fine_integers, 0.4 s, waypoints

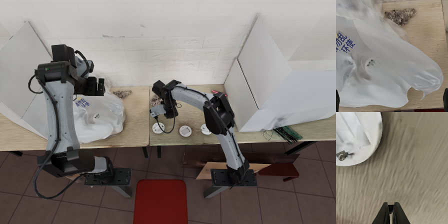R 316 15 37, 3 1 -100, 94 33 3, 7. L 274 341 306, 49 0 -87, 1 -100 1, 98. Camera -186 41 867, 54 -2 -84, 0 -100 3
31585,1474,3745,18080,25490,443,654,27447,34113,30592,30360,140,7949,9820

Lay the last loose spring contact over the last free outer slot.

28393,5891,5206,14876,27488,720,276,27445,34105,30596,30354,141,7950,9820
